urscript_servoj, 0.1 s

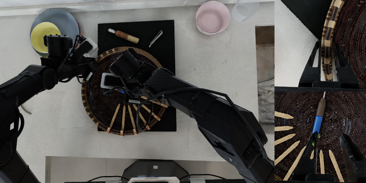R joints 46 133 -116 37 -1 -35, 355 64 85, 10 41 -90, 98 -20 1, 33. L joints -13 119 -81 11 -11 34, 455 185 47, 31 -35 -88, -74 -67 0, 14. Camera 297 -26 706, 6 9 -99, -6 -99 -10
servoj([0.8079, 2.3155, -2.0187, 0.6455, -0.0150, -0.6191]) # right
rq_move(171) # right
servoj([-0.2229, 2.0684, -1.4220, 0.1913, -0.1943, 0.5906]) # left
rq_move(220) # left

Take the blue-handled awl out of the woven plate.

servoj([0.8405, 2.3251, -1.9738, 0.5366, -0.0432, -0.5139]) # right
rq_move(169) # right
servoj([-0.2325, 2.0690, -1.4186, 0.1933, -0.1931, 0.5921]) # left
rq_move(255) # left
